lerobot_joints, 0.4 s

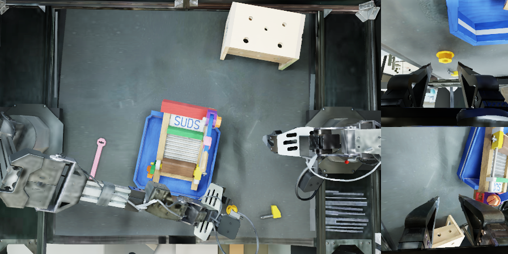R joints 1 -38 51 -1 53 -92, 3 -226 158, 1 39 -92, -8 92 39, 34. L joints -20 38 -6 8 11 -10, -217 -132 36, -23 -68 -70, 95 -32 -1, 41. Camera -4 -1 859, 5 -2 -100, 1 -100 2
{"right_j1.pos": 1.3, "right_j2.pos": -38.0, "right_j3.pos": 51.0, "right_j4.pos": -1.0, "right_j5.pos": 53.0, "right_j6.pos": -92.3, "right_grip.pos": 57, "left_j1.pos": -20.0, "left_j2.pos": 38.4, "left_j3.pos": -5.8, "left_j4.pos": 7.9, "left_j5.pos": 11.0, "left_j6.pos": -9.8, "left_grip.pos": 68}

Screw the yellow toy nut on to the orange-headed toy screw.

{"right_j1.pos": 1.3, "right_j2.pos": -38.0, "right_j3.pos": 51.0, "right_j4.pos": -1.0, "right_j5.pos": 53.0, "right_j6.pos": -92.3, "right_grip.pos": 55, "left_j1.pos": -20.1, "left_j2.pos": 42.2, "left_j3.pos": -8.8, "left_j4.pos": 11.0, "left_j5.pos": 10.8, "left_j6.pos": -13.1, "left_grip.pos": 68}
